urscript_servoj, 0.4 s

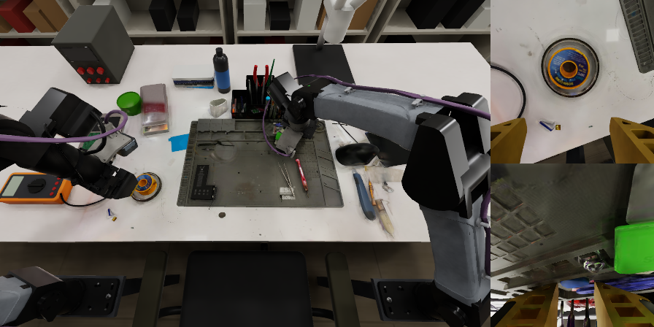R joints 35 138 111 -50 26 -118, 466 -168 14, 42 -24 -87, 50 86 0, 25. L joints -22 79 59 -61 0 3, 240 303 109, 16 -6 -99, -42 -91 -1, 63. Camera 61 -3 542, 46 2 -89, 1 -100 -1
servoj([0.6042, 2.4085, 1.9422, -0.8646, 0.4578, -2.0661]) # right
rq_move(186) # right
servoj([-0.3824, 1.3758, 1.0333, -1.0600, 0.0041, 0.0493]) # left
rq_move(83) # left

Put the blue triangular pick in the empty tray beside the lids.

servoj([0.6137, 2.4313, 1.9370, -0.9044, 0.4395, -2.0610]) # right
rq_move(187) # right
servoj([-0.3848, 1.3774, 1.0674, -1.1017, -0.0005, 0.0477]) # left
